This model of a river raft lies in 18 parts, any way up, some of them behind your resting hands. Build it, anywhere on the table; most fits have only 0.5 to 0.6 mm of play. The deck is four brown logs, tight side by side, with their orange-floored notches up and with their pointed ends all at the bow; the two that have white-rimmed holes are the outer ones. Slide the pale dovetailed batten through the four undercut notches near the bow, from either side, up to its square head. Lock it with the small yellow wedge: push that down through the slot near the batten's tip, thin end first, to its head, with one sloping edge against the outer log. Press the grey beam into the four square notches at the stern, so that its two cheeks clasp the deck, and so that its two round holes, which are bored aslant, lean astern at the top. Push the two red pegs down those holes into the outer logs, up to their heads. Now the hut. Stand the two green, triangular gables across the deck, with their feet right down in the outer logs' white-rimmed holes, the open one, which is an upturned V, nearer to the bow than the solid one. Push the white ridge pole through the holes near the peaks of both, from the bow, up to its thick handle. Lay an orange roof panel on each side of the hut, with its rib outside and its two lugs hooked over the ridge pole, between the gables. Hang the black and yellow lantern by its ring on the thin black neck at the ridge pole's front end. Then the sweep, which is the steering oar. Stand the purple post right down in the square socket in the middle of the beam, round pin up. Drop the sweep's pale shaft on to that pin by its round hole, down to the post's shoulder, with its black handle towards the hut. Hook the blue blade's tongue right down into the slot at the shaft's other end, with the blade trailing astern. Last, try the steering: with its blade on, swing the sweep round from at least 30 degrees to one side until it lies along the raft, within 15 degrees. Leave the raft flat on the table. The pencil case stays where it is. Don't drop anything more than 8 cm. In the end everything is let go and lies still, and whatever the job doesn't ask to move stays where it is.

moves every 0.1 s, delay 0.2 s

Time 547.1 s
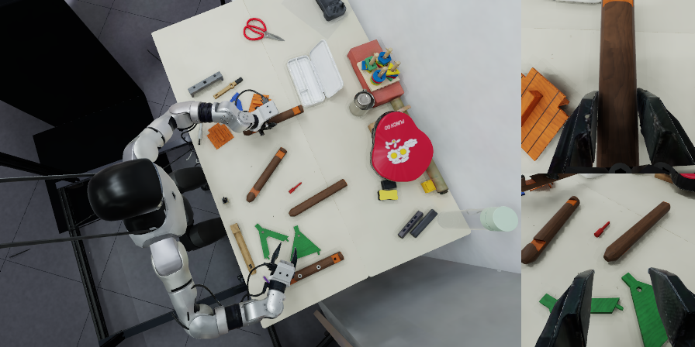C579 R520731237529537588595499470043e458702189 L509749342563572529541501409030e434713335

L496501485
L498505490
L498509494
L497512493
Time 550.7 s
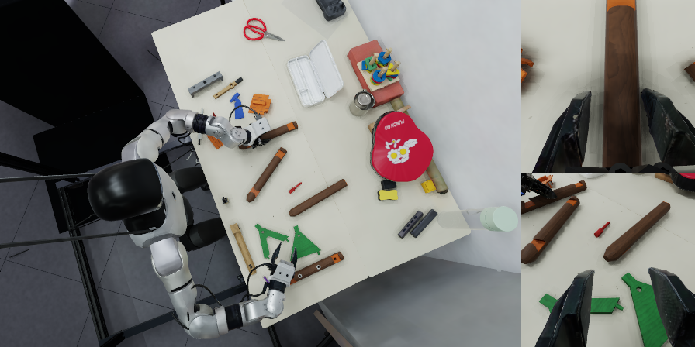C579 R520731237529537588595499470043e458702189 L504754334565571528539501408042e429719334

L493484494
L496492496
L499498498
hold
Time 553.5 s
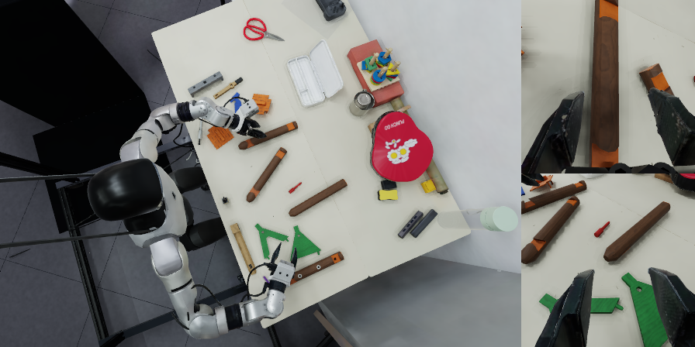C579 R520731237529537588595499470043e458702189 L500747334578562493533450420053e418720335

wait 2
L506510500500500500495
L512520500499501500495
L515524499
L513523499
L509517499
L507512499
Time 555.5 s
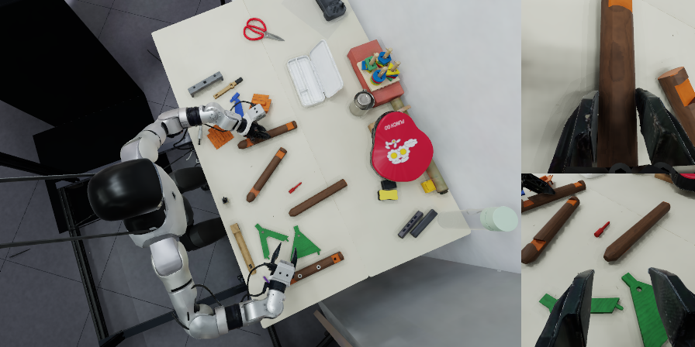C579 R520731237529537588595499470043e458702189 L504755334576564494534452419030e423722333

L504490498498500498490
L504491499498500497490
L504491498498500497490
L504492499498500497490
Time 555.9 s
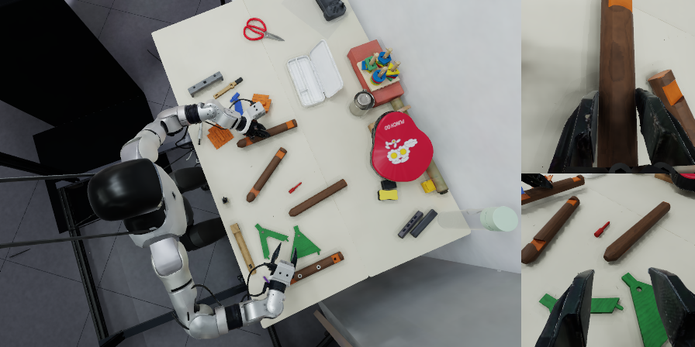C579 R520731237529537588595499470043e458702189 L505752334576564494534452419030e423721334

L503494499
L502496500
L501497500
hold
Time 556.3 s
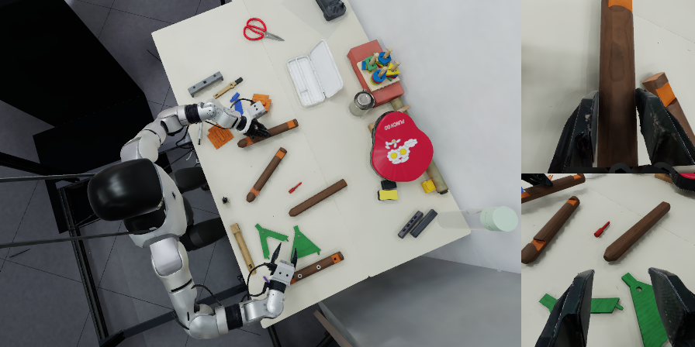C579 R520731237529537588595499470043e458702189 L505750334578562493533450420030e423721334

hold
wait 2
L495493496
L491485493
L480484484
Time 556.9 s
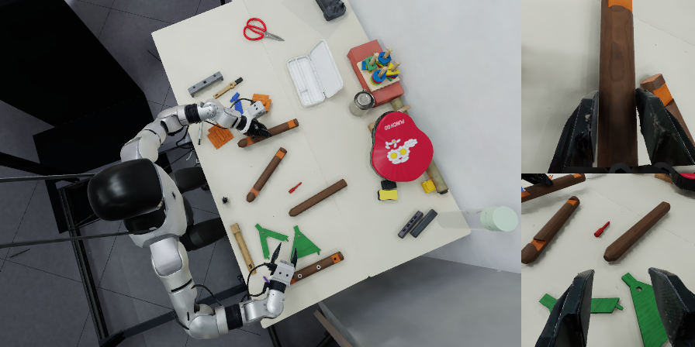C579 R520731237529537588595499470043e458702189 L505749334578562493533450420030e422721334

L472488477
L472491477e479515490
L473492477e479517486
L471496477
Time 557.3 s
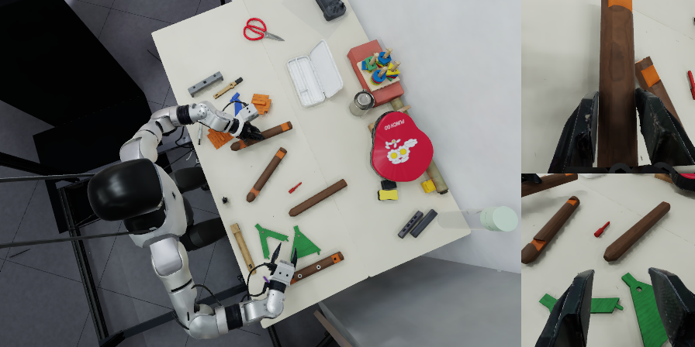C579 R520731237529537588595499470043e458702189 L497745328578562493534449420030e416723333

L468500476501501501490
L470503474
L473507476
L476509480
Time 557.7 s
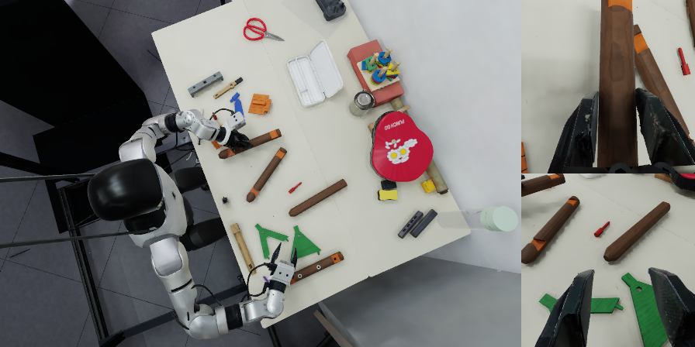C579 R520731237529537588595499470043e458702189 L487744320578562493533450420030e407727328

L481508486
L487506490
L491509492e491506487
L493512494e493506487
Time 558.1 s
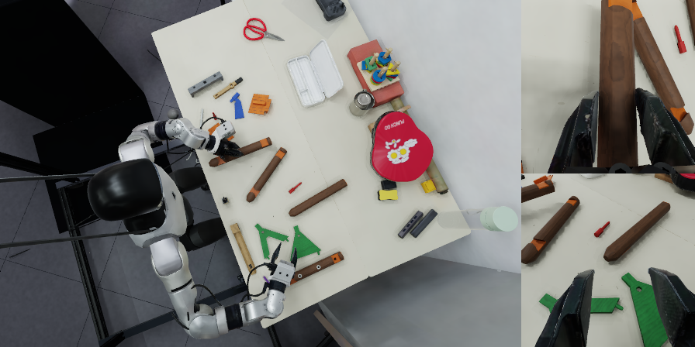C579 R520731237529537588595499470043e458702189 L480746314578562492533449420030e400729324

L493515494
L493515496
L493514494
L493514493
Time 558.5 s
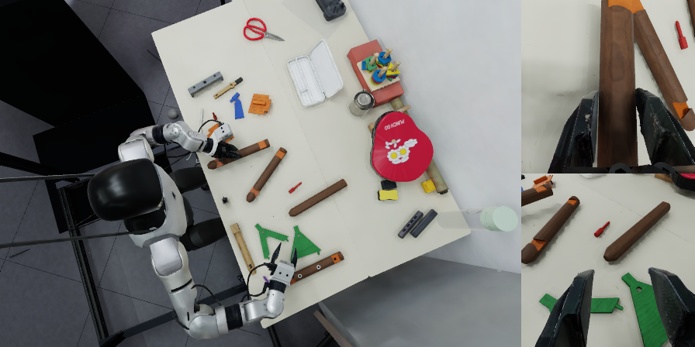C579 R520731237529537588595499470043e458702189 L479748314579561493533449420030e398730321

L493514493
L493513493
L494511494
L495508494
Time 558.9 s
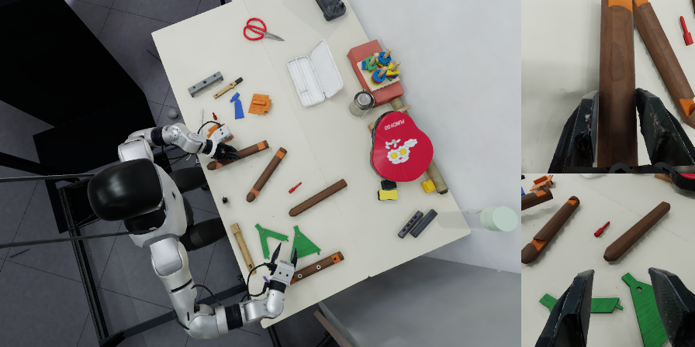C579 R520731237529537588595499470043e458702189 L478751313579561493532449420030e396731319

L496507494
L496507495
L496507495
L496507495
L496505496
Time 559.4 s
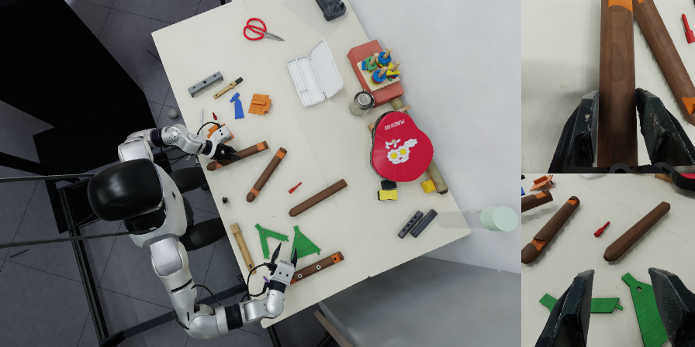C579 R520731237529537588595499470043e458702189 L478752313579561493532449420030e396731319

L498503497
L499502499
hold
hold
